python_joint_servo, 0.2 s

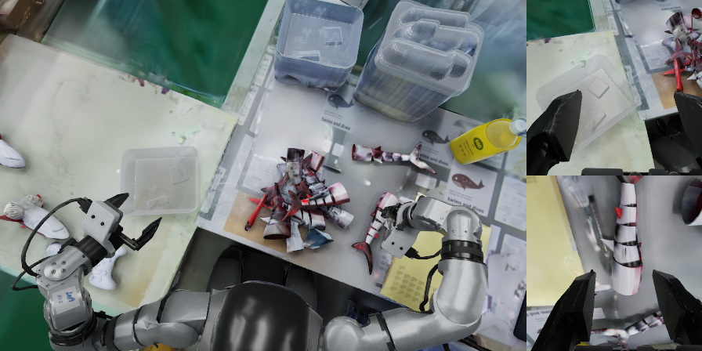R joints -95 -81 99 26 -15 -67 50, 258 -277 91, 1 -2 -100, 35 94 -1, 50. L joints 39 66 106 -36 -63 86 -59, 161 276 231, 74 -33 -58, -38 -92 4, 80. Camera 149 39 858, 20 2 -98, 19 -98 2
right.servo_j([-1.651, -1.418, 1.721, 0.459, -0.258, -1.176, 0.877])
right.gripper.move(0.050)
left.servo_j([0.681, 1.150, 1.844, -0.624, -1.105, 1.492, -1.029])
left.gripper.move(0.080)

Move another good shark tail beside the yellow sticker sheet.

right.servo_j([-1.852, -1.429, 1.828, 0.351, 0.150, -0.987, 1.242])
